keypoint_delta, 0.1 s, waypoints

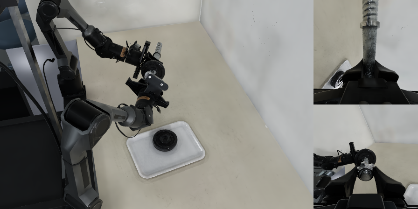R -23 769 832, 12 23 97, 83 51 -22, 46. L 4 804 968, 94 32 -13, 34 -93 16, 22. Camera 994, 0 73 69, 100 0 0

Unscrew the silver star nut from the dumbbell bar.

R498501500496536492505462508 L500500499493519497508478505
